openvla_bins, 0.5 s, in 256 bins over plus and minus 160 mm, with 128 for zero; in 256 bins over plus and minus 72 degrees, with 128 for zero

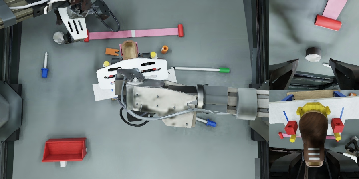R -10 -79 548, -5 -38 93, -99 13 0, 37. L -235 -185 683, -46 24 85, 35 93 -7, 58. Camera 714, -1 -7 -100

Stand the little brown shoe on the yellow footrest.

125 133 126 132 126 127 0 128 127 128 128 128 128 236
